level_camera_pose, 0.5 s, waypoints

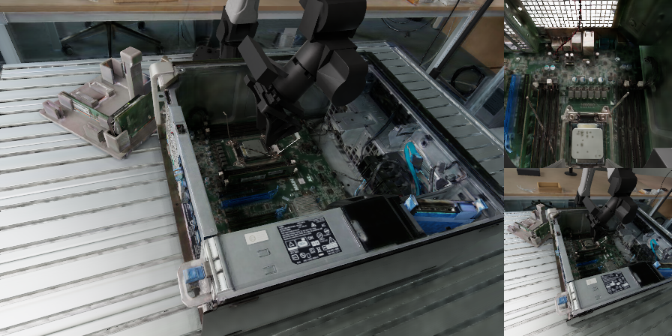R 92 424 447, -52 83 -19, -33 1 95, 46. Camera 497, 11 76 64, 99 -15 0
R523606362448583481467501595046

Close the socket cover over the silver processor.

R531592365465593488468500595000
